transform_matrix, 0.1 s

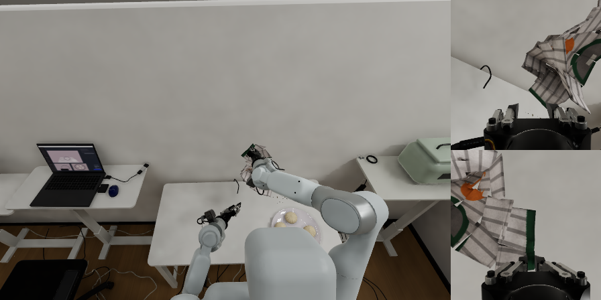R 690 -62 576, 93 4 -36, 18 81 55, 12. L 523 23 305, 76 -48 -44, -9 -75 66, 47. Camera -82 76 1356, 70 0 -72, -2 -100 -2
right matrix: -0.317 0.177 0.932 0.690 0.579 0.814 0.042 -0.062 -0.751 0.552 -0.361 0.576; gripper: 0.012
left matrix: 0.642 -0.086 0.762 0.523 0.464 -0.748 -0.475 0.023 0.611 0.658 -0.440 0.305; gripper: 0.047

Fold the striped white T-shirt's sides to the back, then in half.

right matrix: -0.316 0.178 0.932 0.690 0.580 0.814 0.041 -0.062 -0.751 0.553 -0.360 0.576; gripper: 0.000
left matrix: 0.676 0.030 0.736 0.529 0.560 -0.670 -0.487 -0.005 0.479 0.742 -0.470 0.316
